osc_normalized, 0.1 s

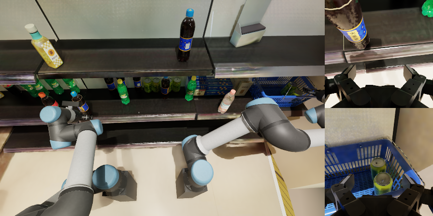R 447 -1028 225, 83 -26 -50, -30 -95 0, 85. L 344 430 133, 47 -6 -88, -11 -99 0, 85. Camera -168 -19 960, 57 -4 -82, -5 -100 2

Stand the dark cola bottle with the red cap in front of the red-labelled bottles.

[0.000, 0.000, 0.000, 0.000, 0.000, 0.000, -1.00, -0.023, 0.027, -0.015, 0.001, -0.023, 0.029, -1.00]
